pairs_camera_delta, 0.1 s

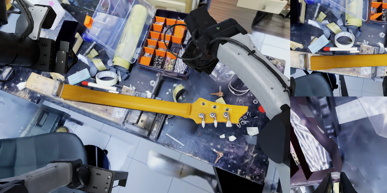R 168 -108 705, -2 13 99, 84 55 -5, 11. L -220 -99 498, 20 -10 98, 97 18 -18, 98. Camera 721, -10 -35 -93

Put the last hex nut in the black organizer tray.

R: position x=-28 y=-24 z=-1 rotation rx=+8.5 ry=+1.4 rz=-8.1 grip=-11 | L: position x=+0 y=+0 z=+0 grip=+1
